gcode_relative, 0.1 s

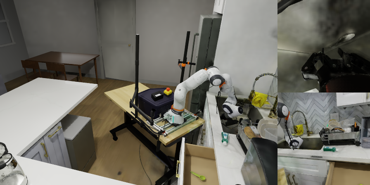R 197 435 35, -65 18 -74, -29 -96 2, 61. Camera 998 -1245 1178, -72 53 -44, 60 80 0

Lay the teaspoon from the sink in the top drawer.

G91 G1 X-1.3 Y1.1 Z-2.7 A0.0 B0.0 C0.0 S61.3
